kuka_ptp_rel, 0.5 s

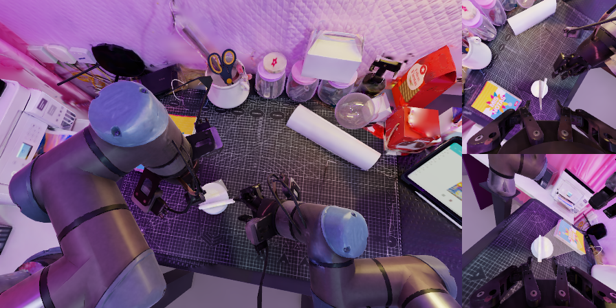R joints 103 -92 139 -157 -54 81, 344 26 144, 13 63 -76, 85 33 42, 49. L joints 43 -100 109 -100 -93 -166, 374 128 269, -3 -3 -100, -86 -50 4, 60. Camera 271 -21 809, 31 14 -94, 15 -98 -9

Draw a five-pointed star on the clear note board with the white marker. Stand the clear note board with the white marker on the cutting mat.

R: PTP_REL {A1 -0.02, A2 0.07, A3 -0.07, A4 -0.01, A5 0.01, A6 -0.06}
R: GRIP(49.9)
L: PTP_REL {A1 0.04, A2 0.13, A3 -0.10, A4 -0.03, A5 0.00, A6 0.04}
L: GRIP(60.4)
